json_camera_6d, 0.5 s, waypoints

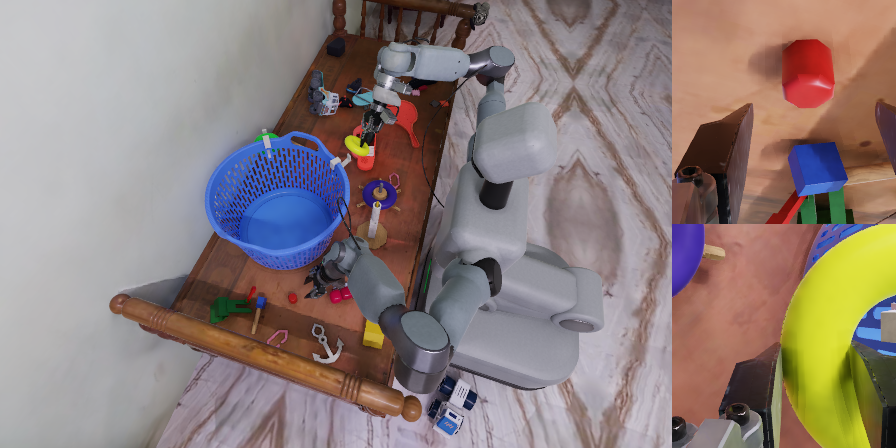R 103 -285 1225, -32 85 43, -70 9 -71, 27. L -101 223 1141, -50 47 73, 7 86 -51, 48. Camera 1180, 0 -51 -86
{"right": {"position": [0.103, -0.285, 1.225], "rotation": [0.640, 0.526, -0.560, -0.698, 0.094, -0.710], "gripper": 0.027}, "left": {"position": [-0.101, 0.223, 1.141], "rotation": [0.863, 0.202, 0.462, 0.070, 0.860, -0.506], "gripper": 0.048}}

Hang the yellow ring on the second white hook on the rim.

{"right": {"position": [0.091, -0.267, 1.232], "rotation": [0.645, 0.517, -0.562, -0.700, 0.105, -0.707], "gripper": 0.000}, "left": {"position": [-0.101, 0.223, 1.141], "rotation": [0.864, 0.202, 0.462, 0.070, 0.860, -0.506], "gripper": 0.048}}
